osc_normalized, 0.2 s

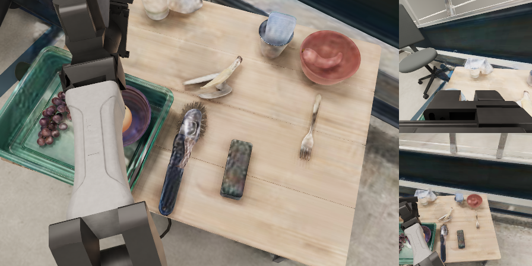R 522 305 200, 85 30 -43, 23 -95 -20, 3. Camera 148 1 756, 37 12 -92, 31 -95 0

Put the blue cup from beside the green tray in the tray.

[-0.360, 0.024, -0.149, -0.010, 0.063, -0.155, 1.00]
